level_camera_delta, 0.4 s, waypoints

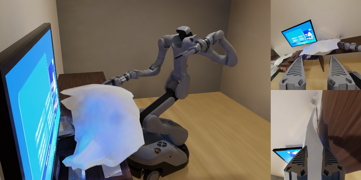R -269 682 1884, -68 18 -71, 12 98 13, 71. L 337 379 1752, -82 36 -45, -37 28 89, 119. Base. Camera 792, 0 34 94, 100 0 0

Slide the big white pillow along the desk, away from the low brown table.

R497502500500499500541 L500500500 B500501500
